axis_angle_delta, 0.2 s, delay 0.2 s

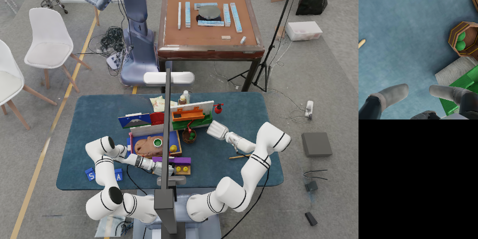R 398 -244 211, 25 -3 -97, 53 84 11, 26, tips 2 97 122, -13 120 150, -15 79 83, -30 81 74, -49 81 77. L 266 16 84, 41 -28 -87, -60 -80 -2, 41, tips 6 89 127, 26 126 147, 27 71 84, 38 80 72, 51 86 60. Camera -151 -24 1290, 52 -2 -85, -4 -100 0

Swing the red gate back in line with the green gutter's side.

right position: 0.0 0.0 0.0; gripper: 2.6; thumb: 0.0 0.0 0.0; index: 0.0 0.0 0.0; ring: 0.0 0.0 0.0; little: 0.0 0.0 0.0
left position: -0.6 0.3 -1.1; rotation: -0.28 0.25 -0.92 2.3; gripper: 4.1; thumb: 0.0 0.1 -0.1; middle: 0.0 0.0 0.0; ring: 0.0 0.0 0.0
